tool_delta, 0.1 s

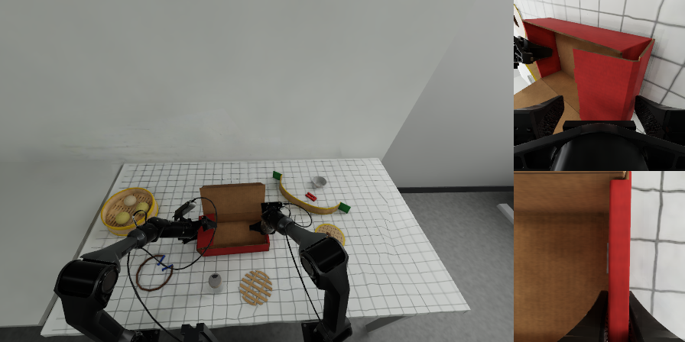R 54 876 476, -5 95 30, 99 1 11, 8. L -190 824 444, 61 70 36, -73 68 -10, 97. Camera 910, 1 73 68, 100 -2 0

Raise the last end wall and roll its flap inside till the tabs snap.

R496500503499498499492 L505494503500502501486
